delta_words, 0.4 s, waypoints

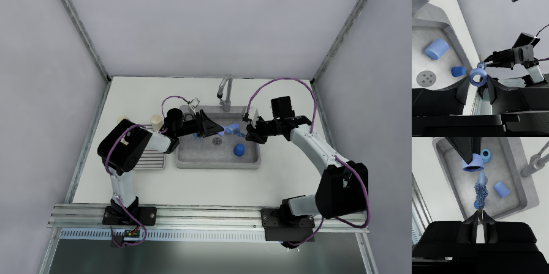R 175 785 458, -69 66 28, 35 -3 94, 11. L 59 775 487, 95 7 30, 17 -93 -33, 43. Camera 931, 1 86 50, 100 -1 0

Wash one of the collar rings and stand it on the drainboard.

R left 24 down 3 near 3 tipnear 1 ccw 5 close 11 L right 0 tipaway 0 close 43
